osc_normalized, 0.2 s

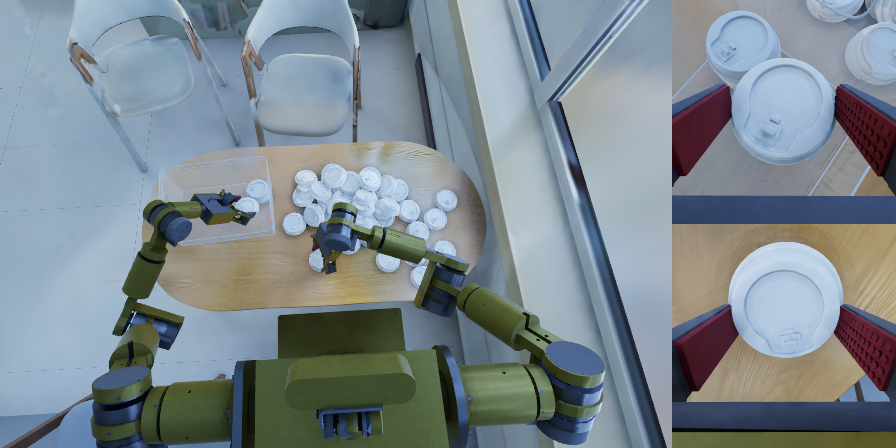R 381 57 43, -9 22 -97, -94 -34 1, 69. L 560 292 91, 36 -43 -83, -76 -65 1, 71. Camera 80 12 1234, 33 -1 -94, -5 -100 -1

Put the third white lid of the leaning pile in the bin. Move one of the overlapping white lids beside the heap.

[0.000, 0.000, 0.000, 0.000, 0.000, 0.000, -0.43, 0.018, 0.005, -0.021, -0.002, -0.005, -0.002, -0.45]
